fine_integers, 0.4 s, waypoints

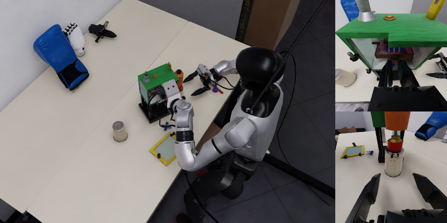R 307 -113 48, 54 79 -30, 83 -56 0, 75. L 343 46 166, 80 -45 -38, -49 -87 1, 10. Camera -96 729 1237, 29 -48 -83, -85 -52 0
30711,-11295,4836,-19115,-10162,-14097,7488,34341,4636,16597,23228,-6023,15469,990

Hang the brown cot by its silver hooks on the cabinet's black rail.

30714,-11314,4826,-19120,-10178,-14099,7562,34539,4611,16361,23333,-6009,15459,0
